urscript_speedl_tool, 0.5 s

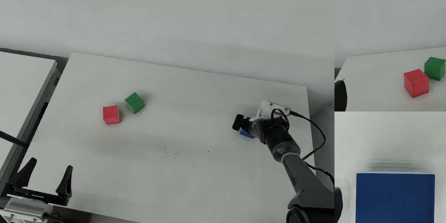R 301 719 262, 16 93 34, 93 -2 -37, 89. L -295 555 95, 18 6 98, 98 8 -19, 89. Camera 749, 0 91 41, 100 0 0

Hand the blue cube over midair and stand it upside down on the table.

speedl(in_tool([0.000, 0.000, 0.002, 0.00, 0.00, 0.00]), a=5) # right
rq_move(0) # right
speedl(in_tool([0.000, 0.000, 0.000, 0.00, 0.00, 0.00]), a=5) # left
rq_move(0) # left
